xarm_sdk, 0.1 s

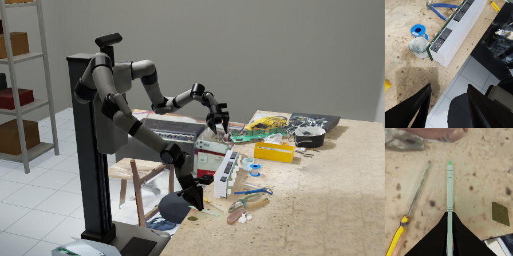R 561 -355 14, 53 -12 -84, -21 -98 1, 6. L 499 118 143, 42 -61 -67, -82 -57 1, 49. Camera 1003 -1653 833, -32 88 -34, 94 34 0
right.set_servo_cartesian([560.6, -355.2, 14.3, 179.5, -32.8, -12.0])
right.set_gripper_position(57)
left.set_servo_cartesian([499.5, 118.0, 143.2, 179.3, -48.1, -54.5])
left.set_gripper_position(459)

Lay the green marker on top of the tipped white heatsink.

right.set_servo_cartesian([560.5, -355.2, 13.9, 179.5, -32.8, -12.0])
right.set_gripper_position(0)
left.set_servo_cartesian([499.5, 117.9, 143.3, 179.4, -48.1, -54.5])
left.set_gripper_position(474)
